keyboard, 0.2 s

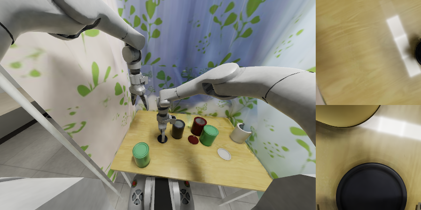R 34 649 471, -1 100 0, 9 1 -100, 94. L -128 392 530, 0 100 0, 87 0 -49, 119. Base. Camera 696, 0 58 81, 100 0 0

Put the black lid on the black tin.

R> a2 f13 s1 z2
